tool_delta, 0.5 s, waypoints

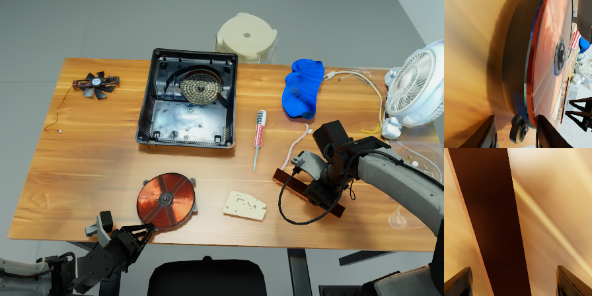R 284 775 261, 0 100 2, 66 -2 75, 64. L -158 796 160, 61 47 64, 32 -88 34, 31. Camera 818, 3 89 45, 100 -4 0

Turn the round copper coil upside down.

R480488436492514500501 L497504503499498501469
